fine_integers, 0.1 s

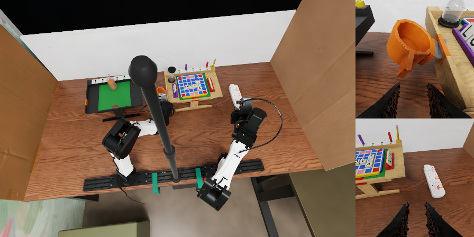R 245 -341 250, 91 -11 -41, -11 -99 1, 19. L 406 42 131, 93 3 -38, 2 -100 -4, 31. Camera -194 -10 1011, 48 -3 -88, -10 -99 -2
24465,-34061,25022,25775,-1419,16681,1899,40630,4161,13102,-25757,96,-17313,3125

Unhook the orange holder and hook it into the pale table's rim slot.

24485,-34066,25041,25773,-1413,16686,1894,40621,4443,13656,-25585,-53,-17425,3176
